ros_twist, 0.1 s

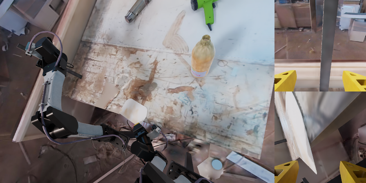R 121 91 3, 50 69 -52, -32 -42 -85, 49. L 250 633 318, -13 97 -21, 99 13 0, 58. Camera 206 -146 833, 11 38 -92, 40 -86 -31

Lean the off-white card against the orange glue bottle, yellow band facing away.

right_twist: {linear: {x: 0.018, y: 0.026, z: -0.003}, angular: {x: -0.01, y: 0.02, z: -0.06}}
right_gripper: {position: 0.048}
left_twist: {linear: {x: 0.000, y: 0.000, z: 0.000}, angular: {x: 0.00, y: 0.00, z: 0.00}}
left_gripper: {position: 0.058}
